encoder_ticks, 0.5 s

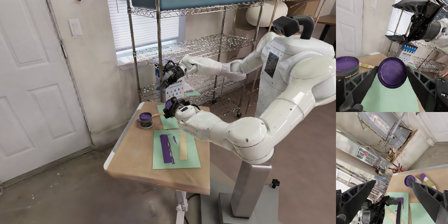R joints -67 -48 75 -88 95 47 7, 564 -148 224, 60 76 -25, 32 -51 -80, 84. L joints 32 -53 -1 -88 -83 1 -10, 483 -89 133, 41 -87 -27, -80 -48 37, 71. Camera 386 803 666, 11 -83 -54, -99 -13 0
1281,1503,2898,1046,3132,2581,2133,84,2410,1449,2040,1044,1100,2056,1936,71

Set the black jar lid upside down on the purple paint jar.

1288,1503,2840,1074,3406,2638,2049,85,2528,1469,1948,1133,1054,1877,1694,55
